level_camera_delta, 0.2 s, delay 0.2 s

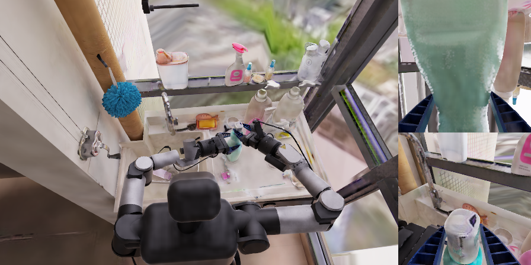R 194 995 637, -63 28 73, 76 3 65, 46. L 191 1107 629, 88 26 40, -42 3 91, 71. Camera 1265, -1 85 52, 100 1 0

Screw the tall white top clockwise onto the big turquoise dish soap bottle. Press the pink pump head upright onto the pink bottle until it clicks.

R500503498498534497478 L501500499500500500460
